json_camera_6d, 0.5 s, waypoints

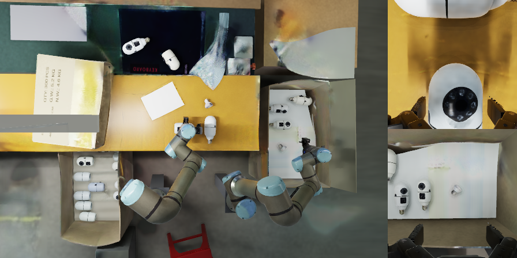R 648 125 2126, -9 -4 100, -1 100 4, 87. L -53 0 2075, -8 -4 100, -2 100 4, 85. Camera 2660, 8 4 -100
{"right": {"position": [0.648, 0.125, 2.126], "rotation": [0.996, 0.004, 0.087, -0.008, 0.999, 0.040], "gripper": 0.087}, "left": {"position": [-0.053, 0.000, 2.075], "rotation": [0.997, 0.019, 0.080, -0.022, 0.999, 0.038], "gripper": 0.085}}

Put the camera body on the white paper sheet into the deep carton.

{"right": {"position": [0.648, 0.125, 2.126], "rotation": [0.996, 0.004, 0.086, -0.007, 0.999, 0.040], "gripper": 0.088}, "left": {"position": [-0.054, 0.000, 2.074], "rotation": [0.997, 0.020, 0.081, -0.023, 0.999, 0.036], "gripper": 0.028}}
